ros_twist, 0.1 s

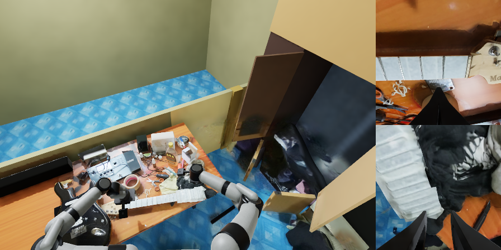R 469 -107 93, -2 0 -100, 99 -15 -2, 27. L 358 272 101, 6 -1 -100, -11 99 -1, 0. Camera -72 -32 1179, 68 -3 -73, -3 -100 1

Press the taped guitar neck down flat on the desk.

right_twist: {linear: {x: -0.040, y: 0.139, z: 0.006}, angular: {x: 0.06, y: 0.01, z: 0.19}}
right_gripper: {position: 0.029}
left_twist: {linear: {x: 0.011, y: 0.007, z: -0.074}, angular: {x: 0.03, y: 0.11, z: 0.09}}
left_gripper: {position: 0.000}
